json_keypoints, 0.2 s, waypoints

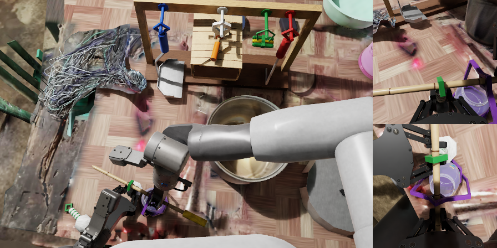R 238 84 116, -22 13 -97, 86 -45 -26, 8. L 278 164 79, 77 -43 -47, -48 -88 0, 17. Camera 127 20 967, 35 -1 -94, -2 -100 0
{"right": {"points": [265.2, 68.5, 232.4, 226.1, 90.3, 120.1, 250.4, 77.5, 112.8]}, "left": {"points": [185.1, 214.8, 135.4, 268.6, 147.4, 78.6, 286.6, 180.1, 78.5]}}

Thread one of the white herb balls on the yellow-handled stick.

{"right": {"points": [264.9, 69.0, 232.6, 229.3, 89.0, 119.3, 246.4, 80.1, 114.1]}, "left": {"points": [185.4, 214.0, 135.5, 265.8, 140.8, 78.8, 290.2, 185.2, 78.7]}}
